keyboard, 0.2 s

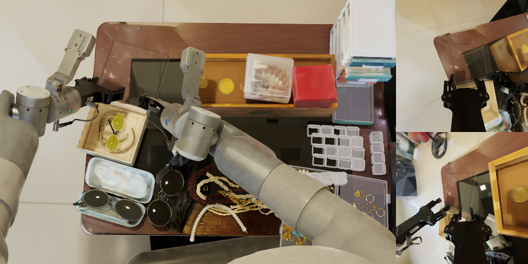R -101 1225 360, -39 79 47, 85 51 -14, 24. L -199 1223 391, 40 80 45, 89 -21 -40, 61. Camera 1272, 0 97 23, 100 0 0

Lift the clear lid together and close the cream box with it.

R> r20 x1 L> r20 q1 x1
